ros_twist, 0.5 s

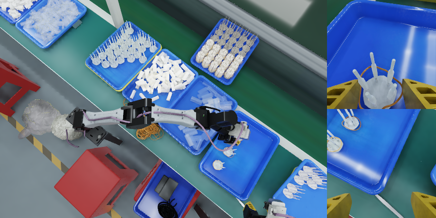R 189 -362 160, 55 32 -77, 50 -87 0, 62. L 394 -188 57, 27 -81 -52, -95 -32 1, 44. Camera 92 3 947, 21 16 -96, 62 -78 0

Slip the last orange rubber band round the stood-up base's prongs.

right_twist: {linear: {x: 0.000, y: 0.000, z: 0.000}, angular: {x: 0.00, y: 0.00, z: 0.00}}
right_gripper: {position: 0.062}
left_twist: {linear: {x: -0.001, y: -0.001, z: -0.001}, angular: {x: 0.00, y: 0.00, z: 0.00}}
left_gripper: {position: 0.041}
